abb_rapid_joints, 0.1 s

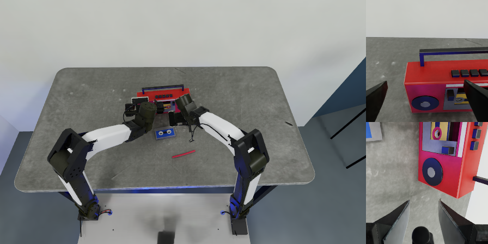R joints 35 100 75 -26 20 -70, 417 -90 144, 66 6 -75, 74 11 66, 32. L joints -39 98 60 12 -43 -17, 437 104 190, 93 12 -36, 12 -99 -2, 87. Camera -199 -42 981, 56 -3 -83, -1 -100 3
T_ROB_R: MoveAbsJ [35.1,100.4,75.4,-25.9,19.7,-70.1], vmax, fine, tool0;
T_ROB_R: g_MoveTo 31.9;
T_ROB_L: MoveAbsJ [-38.5,98.1,59.7,12.3,-42.7,-16.8], vmax, fine, tool0;
T_ROB_L: g_MoveTo 86.7;

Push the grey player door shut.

T_ROB_L: MoveAbsJ [-38.8,97.7,59.8,12.1,-43.1,-17.4], vmax, fine, tool0;
T_ROB_L: g_MoveTo 88.0;
